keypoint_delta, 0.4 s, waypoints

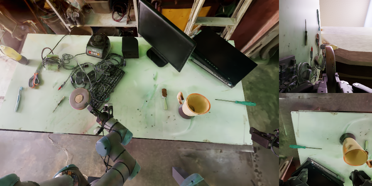R 426 532 28, 3 88 48, -100 0 6, 88. L -331 795 187, -78 11 61, -11 -99 4, 16. Camera 948, -3 95 31, 100 3 0

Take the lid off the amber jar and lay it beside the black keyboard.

L428542461473572428478539426
